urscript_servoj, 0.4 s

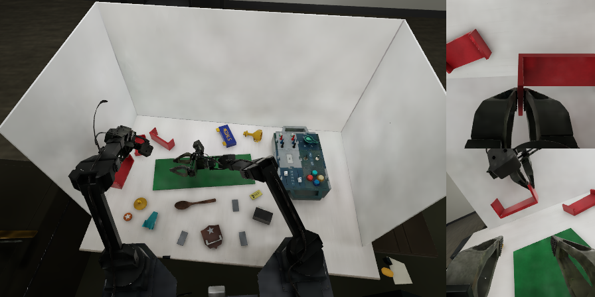R joints 30 56 -8 114 64 -119, 420 173 105, 5 100 -8, 90 -8 -42, 66. L joints 4 25 6 23 50 94, 473 393 128, 16 33 -93, -96 26 -7, 6. Camera -167 -8 1059, 57 -4 -82, -6 -100 1
servoj([0.5198, 0.9830, -0.1363, 1.9847, 1.1147, -2.0775]) # right
rq_move(0) # right
servoj([0.0744, 0.4419, 0.1014, 0.4048, 0.8693, 1.6432]) # left
rq_move(232) # left

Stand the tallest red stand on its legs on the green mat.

servoj([0.3957, 0.9729, -0.2673, 1.8227, 1.3042, -1.8988]) # right
servoj([0.0588, 0.3996, 0.1853, 0.4341, 0.6266, 1.5204]) # left
rq_move(255) # left
